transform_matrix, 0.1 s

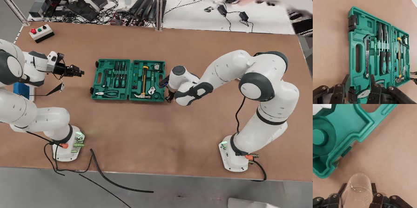R 302 -126 31, 0 0 -100, 72 -69 0, 45. L 396 493 143, 23 -69 -68, 1 -70 71, 39. Camera -257 -22 1172, 41 0 -91, 5 -100 2
right matrix: 0.693 0.721 -0.002 0.302 0.721 -0.693 -0.004 -0.126 -0.004 0.002 -1.000 0.031; gripper: 0.045
left matrix: 0.973 0.006 0.230 0.396 0.168 -0.703 -0.692 0.493 0.157 0.712 -0.685 0.143; gripper: 0.039

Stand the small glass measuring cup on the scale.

right matrix: 0.693 0.721 0.000 0.302 0.721 -0.693 -0.005 -0.126 -0.004 0.004 -1.000 0.031; gripper: 0.005
left matrix: 0.974 0.009 0.225 0.395 0.166 -0.704 -0.690 0.494 0.152 0.710 -0.687 0.141
